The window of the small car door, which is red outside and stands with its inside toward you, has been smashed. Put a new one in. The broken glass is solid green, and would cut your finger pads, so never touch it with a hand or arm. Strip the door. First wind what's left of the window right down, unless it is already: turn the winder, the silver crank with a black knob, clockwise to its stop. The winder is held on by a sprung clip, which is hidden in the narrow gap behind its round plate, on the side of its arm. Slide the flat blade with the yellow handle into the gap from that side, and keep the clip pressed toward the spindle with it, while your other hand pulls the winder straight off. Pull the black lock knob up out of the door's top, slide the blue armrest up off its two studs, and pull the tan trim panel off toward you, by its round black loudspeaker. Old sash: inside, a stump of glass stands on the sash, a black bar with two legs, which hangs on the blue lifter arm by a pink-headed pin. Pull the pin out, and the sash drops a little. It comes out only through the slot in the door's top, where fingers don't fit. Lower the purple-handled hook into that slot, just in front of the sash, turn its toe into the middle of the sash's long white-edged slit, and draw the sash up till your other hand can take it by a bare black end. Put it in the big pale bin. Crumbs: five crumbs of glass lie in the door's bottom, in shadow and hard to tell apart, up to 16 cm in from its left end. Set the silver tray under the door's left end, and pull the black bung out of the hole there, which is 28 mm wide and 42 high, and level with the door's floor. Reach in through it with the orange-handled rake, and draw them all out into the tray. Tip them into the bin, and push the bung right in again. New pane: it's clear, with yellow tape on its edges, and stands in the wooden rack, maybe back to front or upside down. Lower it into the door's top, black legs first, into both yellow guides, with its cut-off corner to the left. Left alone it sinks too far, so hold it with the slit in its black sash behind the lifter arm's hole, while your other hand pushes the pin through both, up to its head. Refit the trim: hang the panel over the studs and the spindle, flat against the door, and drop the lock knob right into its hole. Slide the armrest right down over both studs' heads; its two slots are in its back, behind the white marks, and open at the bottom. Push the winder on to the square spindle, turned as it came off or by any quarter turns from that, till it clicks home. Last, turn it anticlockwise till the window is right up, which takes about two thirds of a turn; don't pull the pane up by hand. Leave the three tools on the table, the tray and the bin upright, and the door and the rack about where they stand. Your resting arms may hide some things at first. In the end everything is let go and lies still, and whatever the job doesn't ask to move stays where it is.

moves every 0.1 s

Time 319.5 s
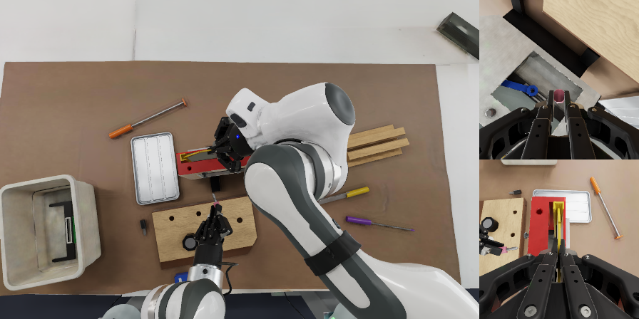C582 R484653277440579492484497599004e581586177 L487684242512549587425562476015e414575135

L536496533507513489490
L528498532505509491490
L518499532503505493490
L512499531503503494490
L507499531502501495490
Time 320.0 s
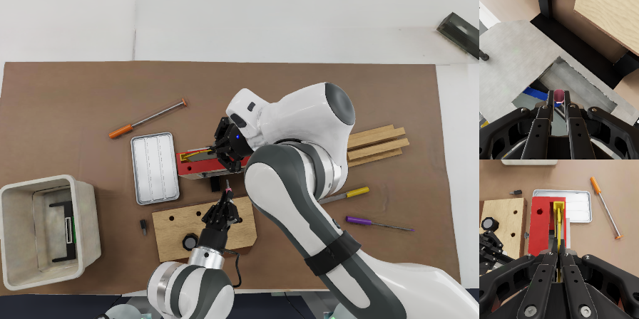C582 R484653277440579492484498599004e581586177 L495684252527542587428568490015e415576147

L504500530501500496490
L503500523501499497490
L504499516501499497490
L504499509
L504498506
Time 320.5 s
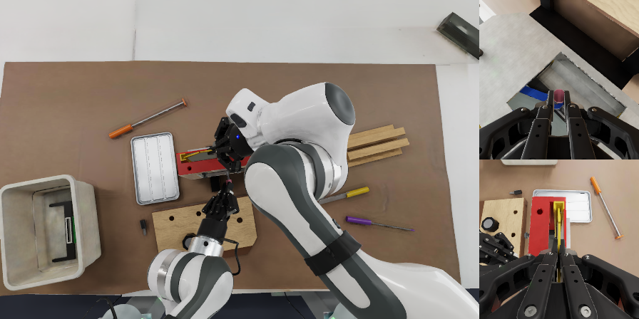C582 R484653277440579492484498599004e581586177 L495684258528541587428569490015e415576152

L503497505
L503497505
L503498504
L503500503
L503501501
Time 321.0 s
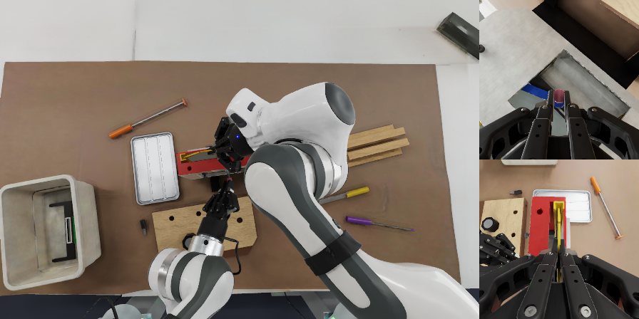C582 R484653277440579492484498599004e581586177 L495683259528540588430571490015e415576153

L502501500
hold
hold
hold
hold
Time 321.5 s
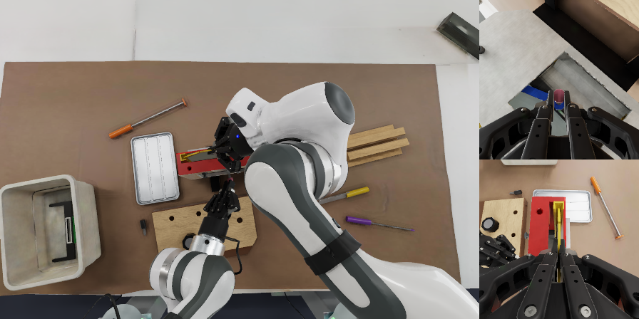C582 R484653277440579492484498599004e581586177 L496684259528540587430571490015e415577153

L499499502
L498498504
L498498506
L498499507500501500490
L499500508
L499501508
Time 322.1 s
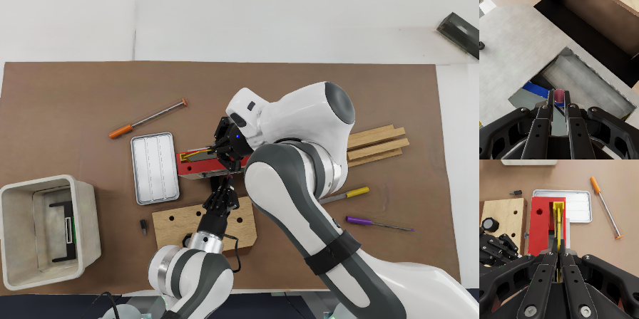C582 R484653277440579492484498599004e581586177 L495683261528538588430571492015e415577154

L499502506
L500502503
L500502501
hold
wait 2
L499502502
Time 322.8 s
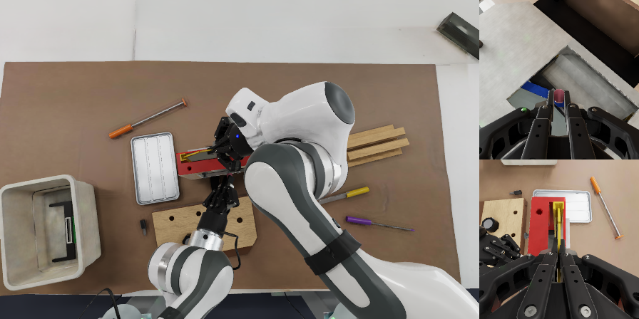C582 R484653277440579492484498599004e581586177 L495683262528538588430571492015e415577155

L499502504
L498501506
L498501507
L498502507
L499501508
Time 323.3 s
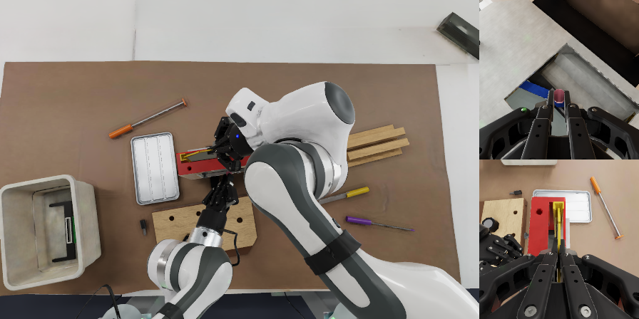C582 R484653277440579492484498599004e581586177 L495683264529539588430571491015e415577156

L499501506
L499500505
L499500502
hold
hold
hold
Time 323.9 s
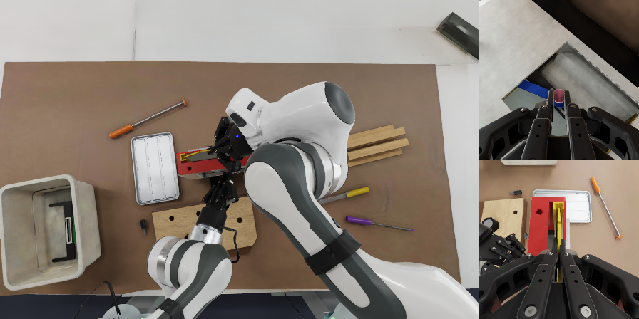C582 R484653277440579492484498599004e581586177 L495683265529539587430571491015e415577157

R500501500
R500502501
R500502501
hold
hold
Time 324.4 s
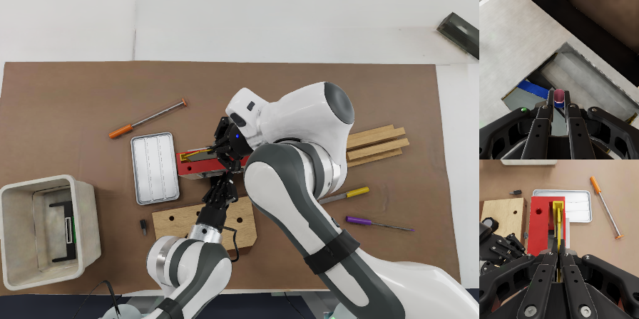C582 R483653277440579492484498599004e581586177 L495683265529540587430571491015e415577157

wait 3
L500500503
L499500505
L499500507
L499501509
L499501511
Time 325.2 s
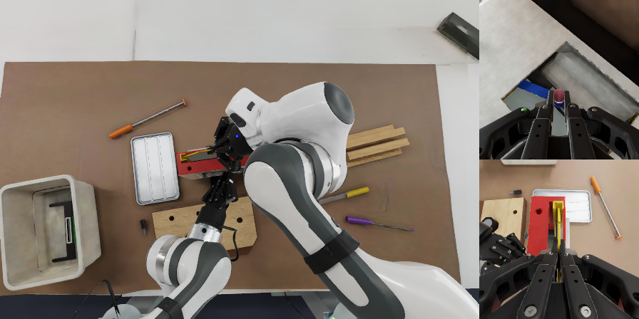C582 R483653277440579492484498599004e581586177 L495683266529540587430571491015e415578158

L498501513
L498501514
L499501514
L499501511
L499501508
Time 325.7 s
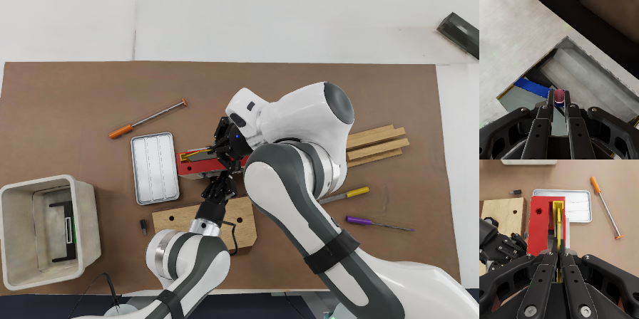C582 R483653277440579492484498599004e581586177 L494683269529539587430571491015e415578160

L500501506
L500501505
L501501503
L501501503
L501501503
L501501503
L501501503
L500501503
L500501503
L500501503
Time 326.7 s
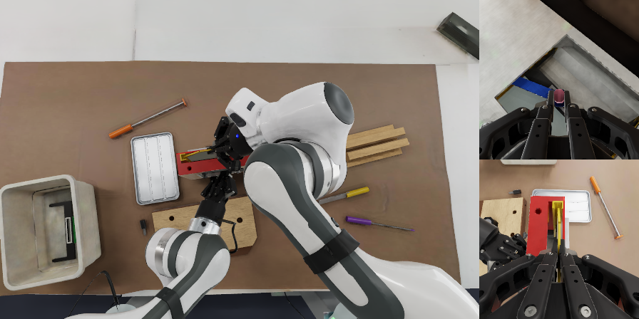C582 R483653277440579492484498599004e581586177 L494683270529540587430571491015e414578160

L500501503
L500501503
R500500499499500500535 L500501503500499499523
R500500499499500500535 L500501503500499499523
R500500499499500500535 L500501503500499499523
R500501498499500500522 L501501501500500499514
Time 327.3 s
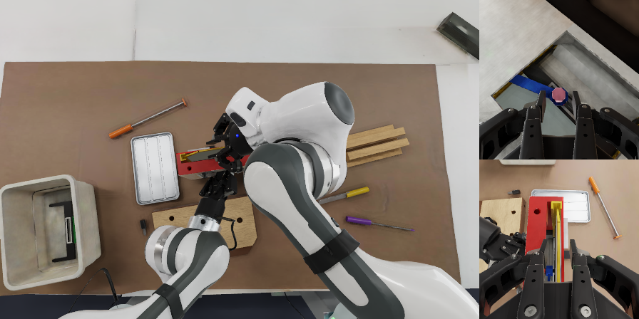C582 R483653278439579493484497599035e581586177 L493683271528540587430571490037e414579161

R501501498499500500509 L502501497
R501501498 L502500494
R501501498 L501498494
R501501498 L501497495
R501501498 L500497495
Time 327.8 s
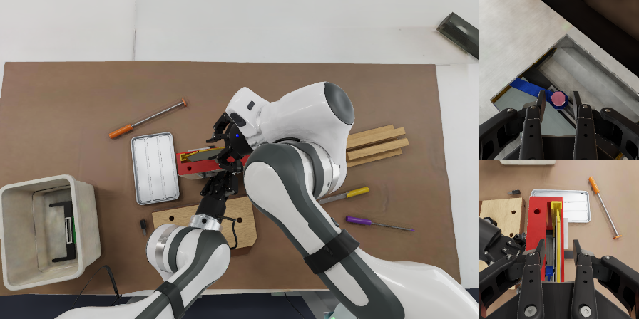C582 R483653278439579493484497599039e581586177 L494684271529540587430571491038e415579162

R501501498 L499497496
R501501498 L498498497
R501501498 L497498498
R500501498 L496498498
R500500498 L496497498
L497497499
